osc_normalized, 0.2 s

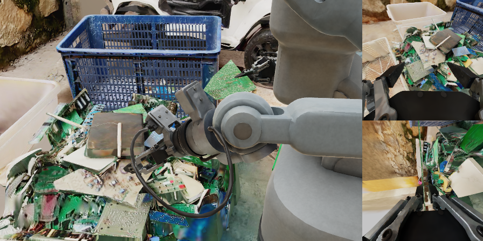R 221 -238 292, 78 60 -17, -13 -11 -99, 13. L 287 326 354, 75 -24 -61, -28 -96 4, 101. Camera -33 914 859, 31 -79 -53, -93 -37 0

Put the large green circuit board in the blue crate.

[0.102, 0.001, 0.271, 0.031, -0.028, -0.123, 0.99, 0.000, 0.000, 0.000, 0.000, 0.000, 0.000, -1.00]
